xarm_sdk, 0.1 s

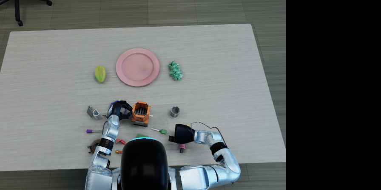R 195 -168 37, -13 -2 -99, -8 100 -1, 21, tips -51 68 119, -49 95 126, -62 41 42. L 328 60 57, 6 -80 -60, 98 16 -11, 0, tips 4 86 126, 3 89 124, 45 43 58. Camera -10 0 1082, 38 0 -92, -4 -100 -1
right.set_servo_cartesian([194.6, -168.3, 37.1, -179.6, -7.8, -175.3])
right.set_gripper_position(183)
right.move_thumb(-51.4, 68.5, 118.5)
right.move_index(-48.9, 95.3, 125.8)
right.move_middle(-62.2, 40.8, 41.8)
left.set_servo_cartesian([327.7, 59.8, 56.7, -169.5, 52.7, 107.7])
left.set_gripper_position(0)
left.move_thumb(3.6, 86.4, 126.4)
left.move_index(2.7, 88.6, 124.0)
left.move_middle(45.4, 42.9, 58.2)

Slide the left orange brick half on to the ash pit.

right.set_servo_cartesian([194.8, -168.3, 37.2, -179.7, -7.7, -175.3])
right.set_gripper_position(245)
right.move_thumb(-51.3, 69.2, 118.4)
right.move_index(-48.8, 95.1, 125.8)
left.set_servo_cartesian([328.9, 70.0, 64.7, -172.2, 50.1, 103.5])
left.set_gripper_position(362)
left.move_thumb(4.0, 83.7, 127.6)
left.move_index(3.2, 90.2, 124.8)
